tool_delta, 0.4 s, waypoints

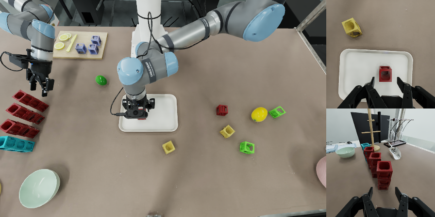R -595 619 354, -35 67 -66, -89 0 46, 72. L -81 629 273, 1 100 1, -100 1 -5, 72. Camera 700, 4 91 41, 100 -5 0

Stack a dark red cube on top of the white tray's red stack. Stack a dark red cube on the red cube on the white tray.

R532500472501434500499 L500451473500500500499
